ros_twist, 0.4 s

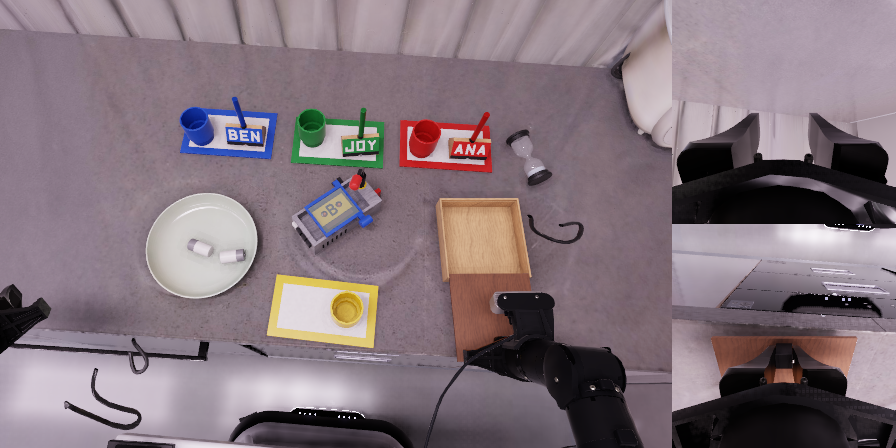R 218 -294 50, 17 1 -99, -6 100 0, 16. L 232 425 192, 67 36 -64, -47 88 0, 39. Camera 152 -26 762, 35 1 -94, 5 -100 1

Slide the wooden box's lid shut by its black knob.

right_twist: {linear: {x: 0.112, y: 0.006, z: 0.004}, angular: {x: 0.00, y: -0.02, z: 0.00}}
right_gripper: {position: 0.000}
left_twist: {linear: {x: 0.000, y: 0.000, z: 0.000}, angular: {x: 0.00, y: 0.00, z: 0.00}}
left_gripper: {position: 0.040}
